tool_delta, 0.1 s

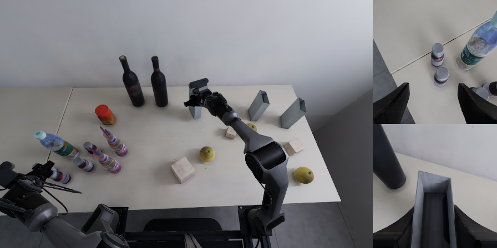R 63 680 528, -28 67 68, 93 0 38, 39. L -507 625 122, -56 76 33, 51 0 86, 64. Camera 861, 2 88 48, 100 -2 0

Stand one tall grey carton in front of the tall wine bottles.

R517418511522504480495 L500500500500500500501
